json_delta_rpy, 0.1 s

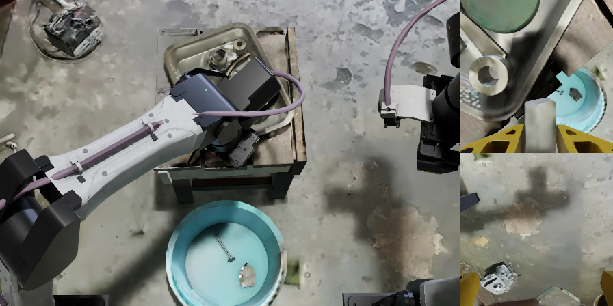R 285 -329 493, -1 -1 -100, 98 -21 -1, 91. L 290 -11 429, 16 -13 -98, -62 -79 1, 20. Camera 16 -4 1201, 32 0 -95, -1 -100 0

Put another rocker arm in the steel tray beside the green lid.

{"left": {"position": {"x": 14.0, "y": -3.5, "z": -0.4}, "rotation": {"roll": -1.0, "pitch": -0.7, "yaw": 2.8}, "grip": 0.00}}
